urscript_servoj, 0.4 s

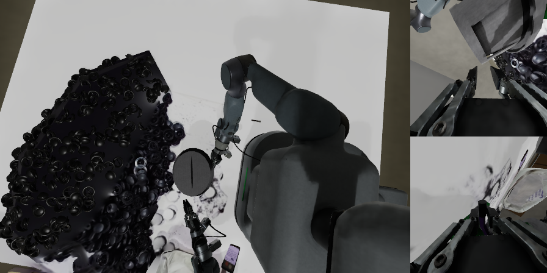R joints -24 53 -99 72 -69 -22 29, 205 -40 30, 19 82 -53, -32 56 76, 18. L joints 7 -33 110 -90 49 37 -60, 303 115 263, 49 -87 -8, 39 31 -87, 29. Camera 246 -89 1187, 2 -12 -99, -99 -16 0
servoj([-0.4221, 0.9235, -1.7290, 1.2630, -1.2048, -0.3826, 0.5053]) # right
rq_move(210) # right
servoj([0.1169, -0.5701, 1.9153, -1.5775, 0.8611, 0.6474, -1.0524]) # left
rq_move(181) # left

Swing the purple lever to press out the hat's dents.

servoj([-0.3607, 0.8724, -1.7491, 1.3732, -1.1677, -0.2624, 0.4487]) # right
rq_move(255) # right
rq_move(180) # left
